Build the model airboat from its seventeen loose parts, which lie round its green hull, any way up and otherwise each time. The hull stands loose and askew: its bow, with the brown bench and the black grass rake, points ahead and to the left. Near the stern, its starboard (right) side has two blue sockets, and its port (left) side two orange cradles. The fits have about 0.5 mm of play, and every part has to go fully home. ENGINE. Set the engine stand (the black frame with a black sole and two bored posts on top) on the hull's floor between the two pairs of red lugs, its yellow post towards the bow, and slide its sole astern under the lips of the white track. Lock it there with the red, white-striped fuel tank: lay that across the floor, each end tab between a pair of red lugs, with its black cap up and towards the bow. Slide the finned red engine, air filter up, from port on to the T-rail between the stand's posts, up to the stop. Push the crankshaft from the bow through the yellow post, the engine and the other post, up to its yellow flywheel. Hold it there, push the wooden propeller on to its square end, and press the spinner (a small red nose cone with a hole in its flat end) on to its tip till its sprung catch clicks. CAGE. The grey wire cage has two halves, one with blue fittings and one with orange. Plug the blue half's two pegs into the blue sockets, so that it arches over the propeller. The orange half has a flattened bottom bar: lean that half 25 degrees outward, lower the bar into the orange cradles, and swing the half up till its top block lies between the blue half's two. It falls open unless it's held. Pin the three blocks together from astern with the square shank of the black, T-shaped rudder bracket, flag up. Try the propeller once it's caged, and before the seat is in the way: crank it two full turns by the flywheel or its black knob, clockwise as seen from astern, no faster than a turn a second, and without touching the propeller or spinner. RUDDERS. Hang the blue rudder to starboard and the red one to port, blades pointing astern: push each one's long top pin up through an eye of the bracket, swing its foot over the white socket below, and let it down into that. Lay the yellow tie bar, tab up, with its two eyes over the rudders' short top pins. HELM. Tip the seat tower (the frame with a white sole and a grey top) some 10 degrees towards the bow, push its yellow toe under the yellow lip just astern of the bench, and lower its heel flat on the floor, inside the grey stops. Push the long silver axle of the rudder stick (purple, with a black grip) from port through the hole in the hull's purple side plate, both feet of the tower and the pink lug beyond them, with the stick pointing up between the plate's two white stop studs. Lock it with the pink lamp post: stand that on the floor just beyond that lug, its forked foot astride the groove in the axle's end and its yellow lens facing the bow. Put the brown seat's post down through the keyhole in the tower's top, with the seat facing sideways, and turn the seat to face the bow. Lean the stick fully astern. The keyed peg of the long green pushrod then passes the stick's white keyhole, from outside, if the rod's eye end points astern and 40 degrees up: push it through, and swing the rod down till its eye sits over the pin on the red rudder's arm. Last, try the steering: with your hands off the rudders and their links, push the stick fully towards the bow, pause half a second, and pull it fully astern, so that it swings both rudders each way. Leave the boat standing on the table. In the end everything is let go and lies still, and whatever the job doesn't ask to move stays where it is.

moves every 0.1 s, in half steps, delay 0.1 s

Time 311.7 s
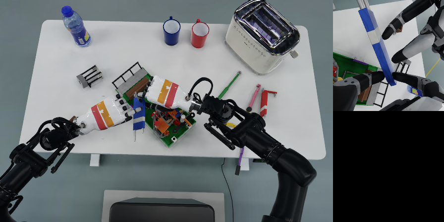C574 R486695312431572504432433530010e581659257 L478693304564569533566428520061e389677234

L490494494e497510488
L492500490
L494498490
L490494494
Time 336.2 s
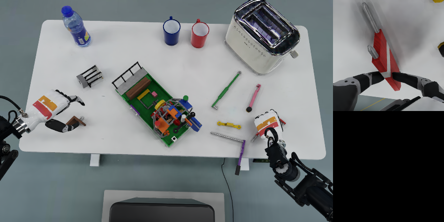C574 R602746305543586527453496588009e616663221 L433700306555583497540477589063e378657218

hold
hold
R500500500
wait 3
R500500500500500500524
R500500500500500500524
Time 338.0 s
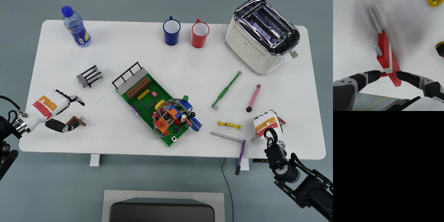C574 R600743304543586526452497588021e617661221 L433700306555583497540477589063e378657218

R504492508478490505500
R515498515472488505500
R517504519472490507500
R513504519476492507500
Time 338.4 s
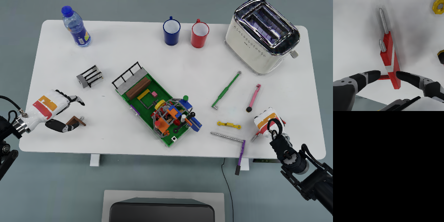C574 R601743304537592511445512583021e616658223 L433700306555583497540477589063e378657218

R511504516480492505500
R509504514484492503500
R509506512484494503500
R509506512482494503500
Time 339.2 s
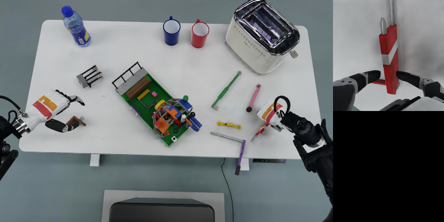C574 R604745308533594493438527573021e611659233 L433700306555583497540477589063e378657218

hold
hold
R506512506
R512524509502502502500
R512528507
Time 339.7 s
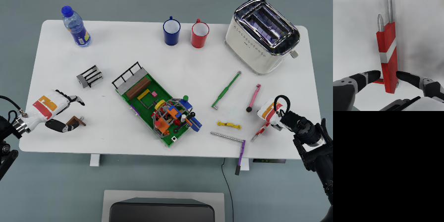C574 R605747309532595494438526574021e610661234 L433700306555583497540477589063e378657218

R508526504
R504524506
R506526504
R504516502
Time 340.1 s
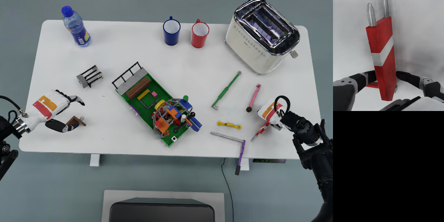C574 R607751311532595494438526574021e608664236 L433700306555583497540477589063e378657218

R502508498
R500502498500500498476
R500502498500500498476
R500502500500500500494
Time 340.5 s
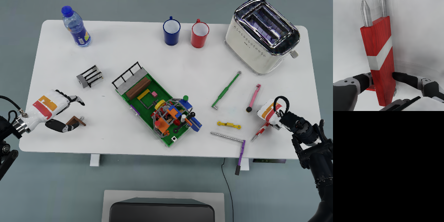C574 R607753311532595493439526574010e607665236 L433700306555583497540477589063e378657218

hold
hold
hold
R500488498
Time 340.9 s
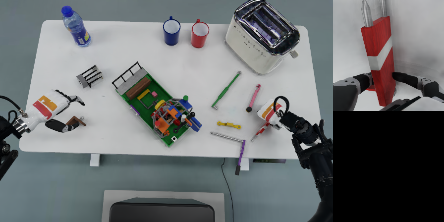C574 R607753311532595494439526574009e607665236 L433700306555583497540477589063e378657218

R500474498
R500456502
R500444506
R500462506
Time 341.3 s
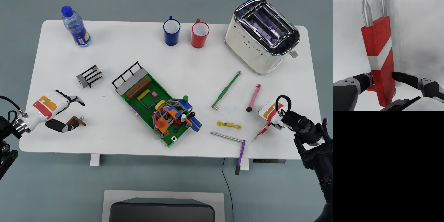C574 R607746310532594493439527574009e609662235 L433700306555583497540477589063e378657218

R500482506
R498496502
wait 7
R474486493499498514496
R447472484495496530496
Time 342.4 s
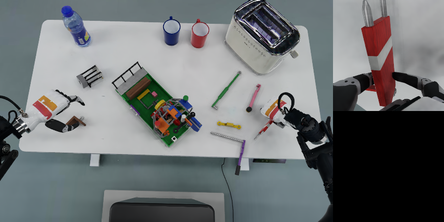C574 R606744310530595493438525574009e610660234 L433700306555583497540477589063e378657218

R464478490497498522496
R466478489497498522496
R447474484495496530496
R464480490499498522496
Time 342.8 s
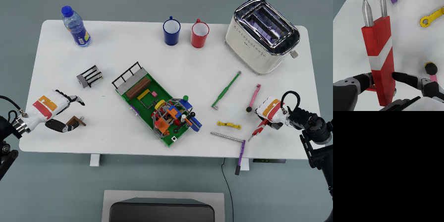C574 R596738308512599491432515572009e611658232 L433700306555583497540477589063e378657218

R463484488497500522496
R447480482495502532496
R439480481494504538496
R443486478494508536496
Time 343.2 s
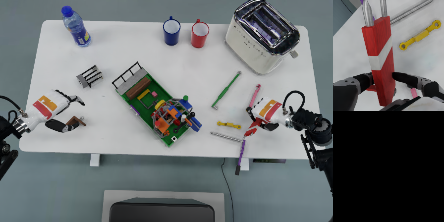C574 R584733305487598488431499572009e612659230 L433700306555583497540477589063e378657218

R445492480493510534496
R445496480491512534496
R447500480491514534496
R447502480491516534496
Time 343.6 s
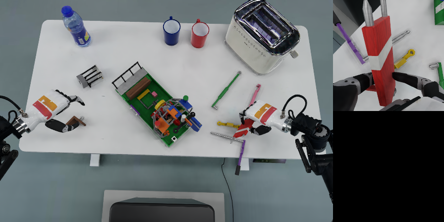C574 R573730301461591486439486578009e614662227 L433700306555583497540477589063e378657218

R449504478491518532496
R449502480491520530496
R449502480491522530497
R449502480489522530497
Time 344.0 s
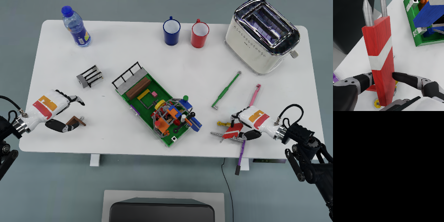C574 R562729298439578489456478587009e615666223 L433700306555583497540477589063e378657218

R451504478489524528497
R451502480489524526497
R451502478487526527497
R451502480489526526497
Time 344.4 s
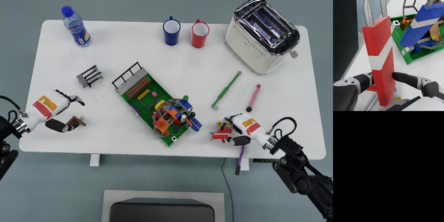C574 R553729296424565495474477594009e616669219 L433700306555583497540477589063e378657218

R451506480489526525497
R451508480487528525497
R449508480487528523497
R449510478487528523497
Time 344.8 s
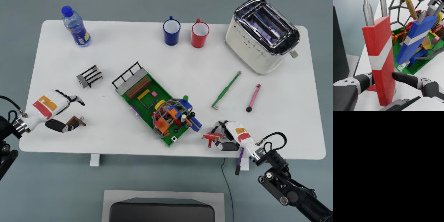C574 R544729293415551507498482598009e615674215 L433700306555583497540477589063e378657218

R449512480487530523497
R451516480485530521497
R449518480485530521497
R449518480485532521497e463572472
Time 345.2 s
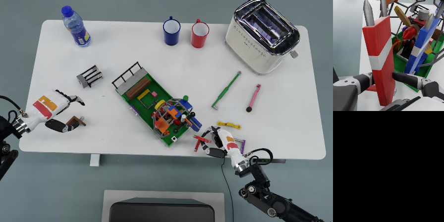C574 R534732290411538525525493597009e611685211 L433700306555583497540477589063e378657218

R449520478485532519497e454580466
R451518482485532521497
R451518484485528519497
R459516488487526517497e417578430
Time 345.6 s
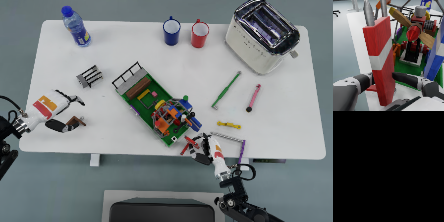C574 R525735287414531541545506589009e601699204 L433700306555583497540477589063e378657218

R468514489489522515497e423560439
R476512497492514510497
R482508505496508504497
R486504509
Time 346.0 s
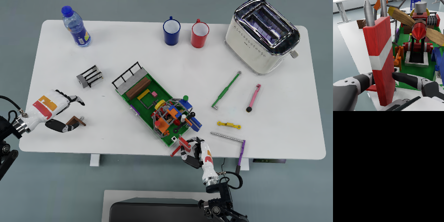C574 R520737287417528549553513584009e589709196 L433700306555583497540477589064e378657218

R484502509498502502497e461520478
R486504509e455522470
R490508506496506502497
R490506504
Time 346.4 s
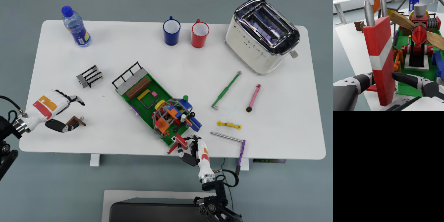C574 R517737288417527549554513583009e583712194 L433700306555583497540477589064e378657218

R494502502
Re483506487
Re485504485
R500506498
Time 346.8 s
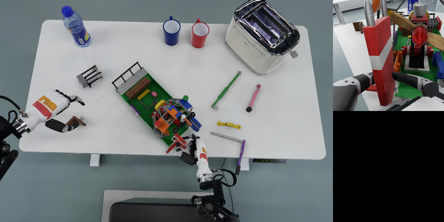C574 R516737289418527550555514582009e580713193 L433700306555583497540477589064e378657218

R500504498
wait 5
R498496500
R498492498500502500497
R498486500e475506479
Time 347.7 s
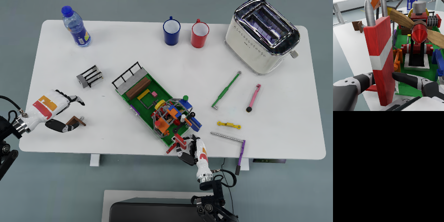C574 R516737289418528550555514582009e579713192 L433700306555583497540477589064e378657218

R498486500e471506475
R502486502
R500484502
R498486502
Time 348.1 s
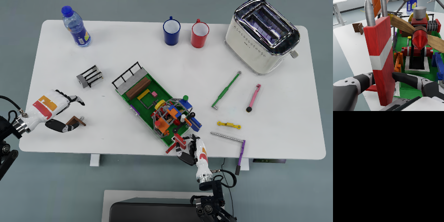C574 R516734289418528551556515582009e576714189 L433700306555583497540477589064e378657218

R498486502e483504489
R498484502e481504489
R500486502
R500486502
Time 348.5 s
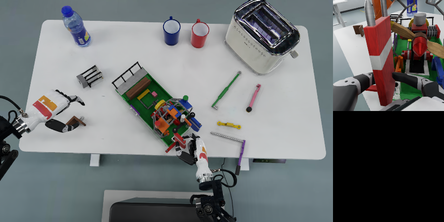C574 R515732289418528551556514582009e574714188 L433700306555583497540477589064e378657218

R500484502
R500484502
R496488508508500504497
R492490510512500509497
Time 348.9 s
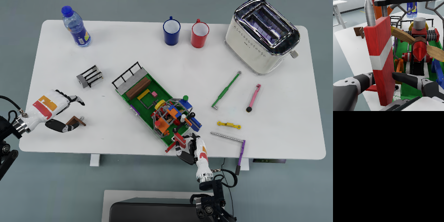C574 R515729289418526551555513582009e574714188 L433700306555583497540477589064e378657218

R496498506506502508497
R498504506506502506497
R494508508510500510497
R498514504506500506497
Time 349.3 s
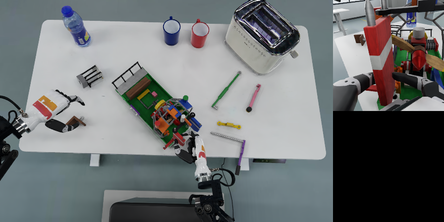C574 R514729291417517553555511583009e572715188 L433700306555583497540477589064e378657218

R502516500
R502512500
R500512500
R500512500
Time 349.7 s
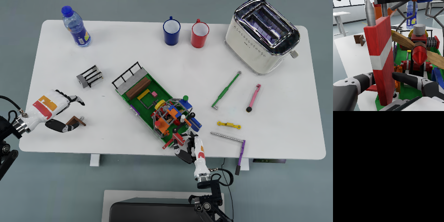C574 R514731291417516553555510583009e572715187 L433700306555583497540477589064e378657218

R500512500
R500500500
R500500500
hold
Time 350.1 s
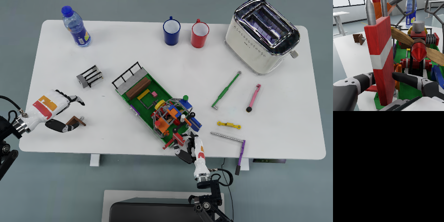C574 R514732291417517553555511583009e572715187 L433700306555583497540477589064e378657218

hold
hold
R500500500502500500524
R500500500502500500524
R500500500500500500514
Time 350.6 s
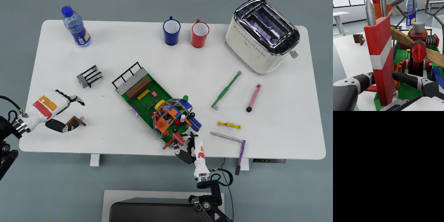C574 R514732291417516553555510583020e572715187 L433700306555583497540477589064e378657218

R500500500500500500505
hold
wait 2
R514488489
R527478479
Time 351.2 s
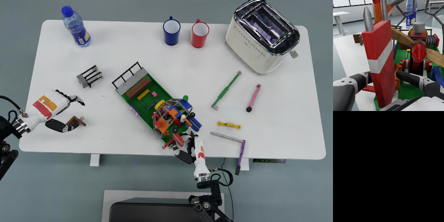C574 R514731290417516553555510583021e573714186 L433700306555583497540477589064e378657218

R535474472
R535474472
R550480490495500488500
R564486507493498476500
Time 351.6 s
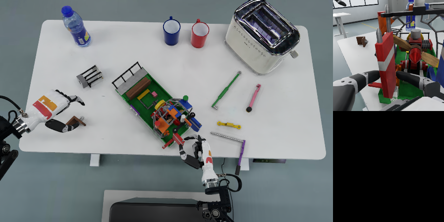C574 R522727286417519553555510583021e579711182 L433700306555583497540477589064e378657218

R547486512497498480500
R545496516497498478500e520494509
R557508524493496472500e525492517
R551504522495498478500
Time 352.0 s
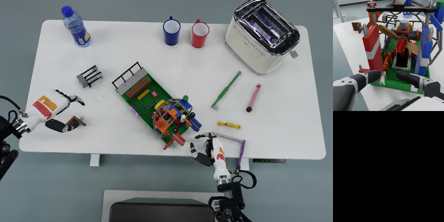C574 R533727289421536550554505584021e586709185 L433700306555583497540477589064e378657218

R547506522497498478500
R555518524495498474500
R549514522495500478500
R549516522495498476500
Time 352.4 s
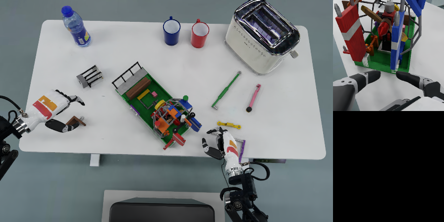C574 R542729293427549547554499584021e591707189 L433700306555583497540477589064e378657218

R557522526493496472500
R551518522495500476500e511494518
R551516522495500476500e505498516
R557524524493498474500
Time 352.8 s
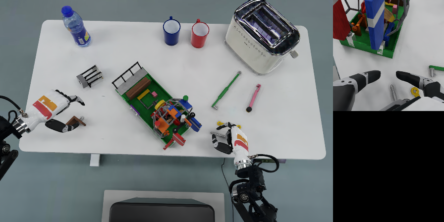C574 R551733297434561544552494585021e595705193 L433700306555583497540477589064e378657218

R551518524495498478500
R549520522495498476500
R553526524493498474500
R551526522493500476500e501500518
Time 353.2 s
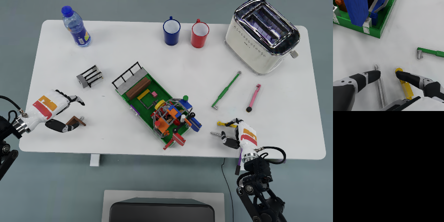C574 R562738302446575539549490587021e597703197 L433700306555583497540477589064e378657218

R541524516495500482500e492506510
R531522513497500488500
R525520511497498488500
R518514509498498490500
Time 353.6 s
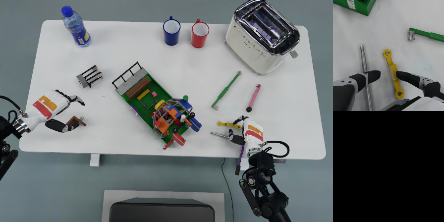C574 R569743304455581537547487587021e597704200 L433700306555583497540477589064e378657218

R514512507498500492500e488508503
R512510507500500494500e484512501
R510510506500500496500
R512512503498500494500
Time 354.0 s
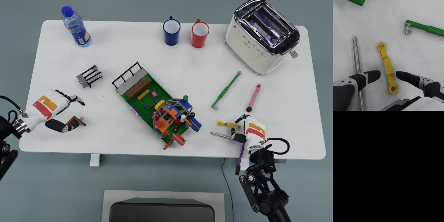C574 R571745306458584536546486588021e596704201 L433700306555583497540477589064e378657218

R512510503498500494500
R510506504e486510499
R506504502e486510497
hold
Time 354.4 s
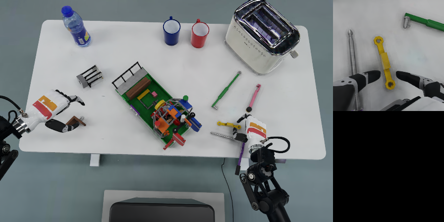C574 R573746306460585535545485588022e595705201 L433700306555583497540477589064e378657218

hold
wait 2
R494516504500500498500
R488530507
R482530507
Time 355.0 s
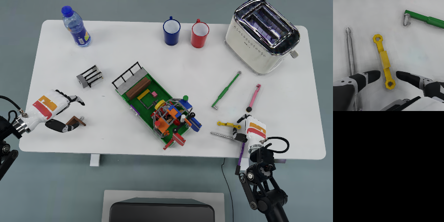C574 R573750307461585535546485588022e593706201 L433700306555583497540477589064e378657218

R484526509
R488516507e472518501
R492508504e472516497
R496504502
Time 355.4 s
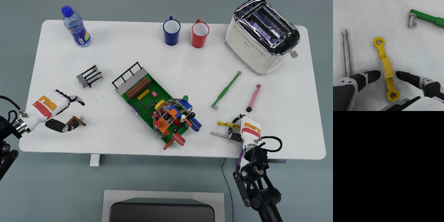C574 R570753308461585535545485588022e589708202 L433700306555583497540477589064e378657218

R498504500
R500502500500500498476
R500500500500500498476
R500500500500500500495
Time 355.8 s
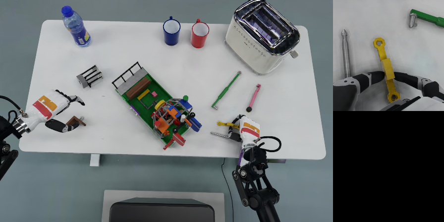C574 R570753308461585535545485588011e588709202 L433700306555583497540477589064e378657218

R500500500500500500495
R500500500500500500495
R500486500
R500474500
R500456502e486508497
R502448502e482510497
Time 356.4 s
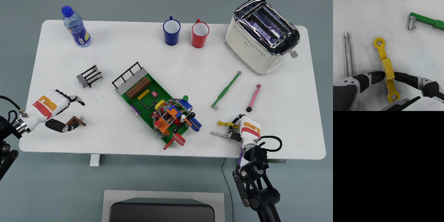C574 R570749308462586534545485588010e588710202 L433700306555583497540477589064e378657218

R500466502
R500488500
hold
hold
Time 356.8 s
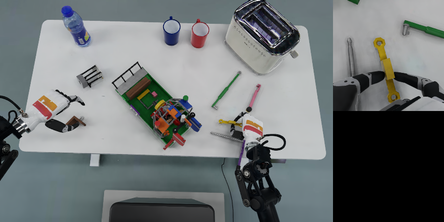C574 R570745308461585535545485588010e587710201 L433700306555583497540477589064e378657218

hold
R488458495504488500495
R474420489508476502495
R472398491512472499495
R472400489512470499495e518490499
R467402487512468499495e516490505
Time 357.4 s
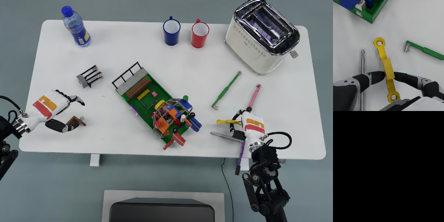C574 R565730306455584532530481593010e591708201 L433700306555583497540477589064e378657218

R463404488512468501495
R461416488512466497495
R461426488510466498495
R457438484506464498495
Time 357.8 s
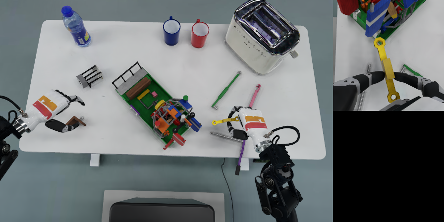C574 R555711302447581524505474596010e596704204 L433700306555583497540477589064e378657218

R457444484506464496495
R453442484502464494495
R447440482500464494495
R443450482498466492495e533446559
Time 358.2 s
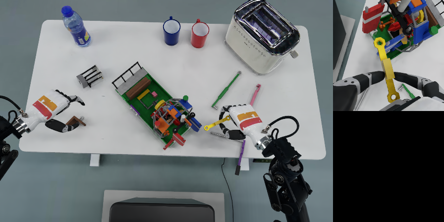C574 R547702298444582512482474595010e601698211 L433700306555583497540477589064e378657218

R439468479494468492495e533440557
R468484489496482492495
R472508493496488496495
R468526489492488496495e511478516
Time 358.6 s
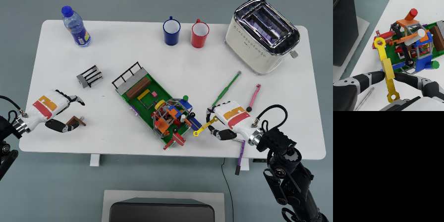C574 R536697295447585499463478590010e605690220 L433700306555583497540477589064e378657218

R465530487492488496495e513472515
R478522493494492496495
R484516495496494498495
R486514501e506484508
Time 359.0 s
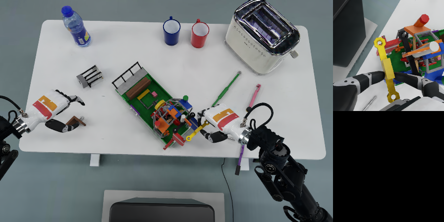C574 R530702292448585491457484589010e606687223 L433700306555583497540477589064e378657218

R490514504e508482508
R494514504500498498496
R494512504
R492512504
